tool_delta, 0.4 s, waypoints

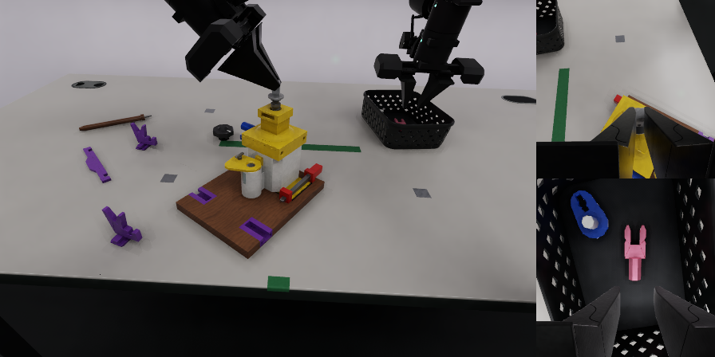R 308 229 579, 1 99 13, 99 1 -12, 28. L 7 126 386, 71 70 -11, -16 0 -99, 10. Camera 301, 1 60 80, 100 -2 0

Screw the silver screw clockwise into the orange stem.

R500500500500500500499 L500500499500500500515
